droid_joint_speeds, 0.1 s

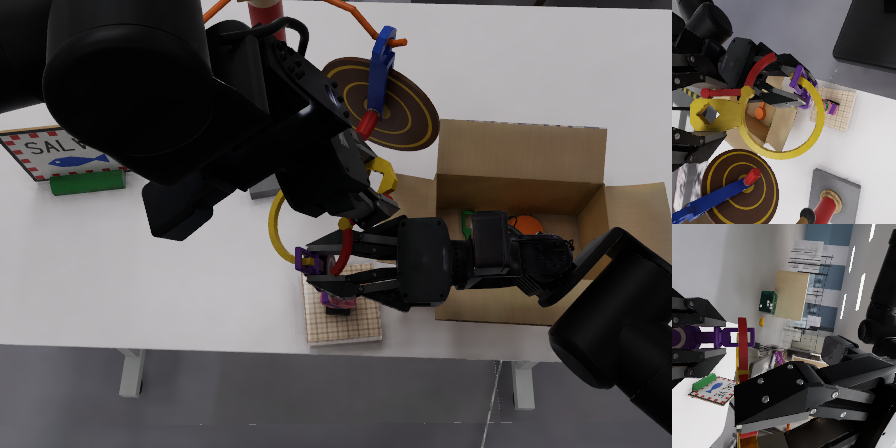R joints -30 -36 57 -95 -31 -15 46, 360 66 251, -8 99 -7, 98 9 20, 24. L joints -100 40 -86 -112 -72 -65 -13, 411 25 332, 21 -47 -86, 91 40 0, 46. Camera 137 33 861, 40 4 -91, 9 -100 0

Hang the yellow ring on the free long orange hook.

[0.24, 0.01, -0.03, -0.13, 0.43, -0.15, -0.67, 1.00, 0.00, 0.00, 0.00, 0.00, 0.00, 0.00, 0.00, 1.00]
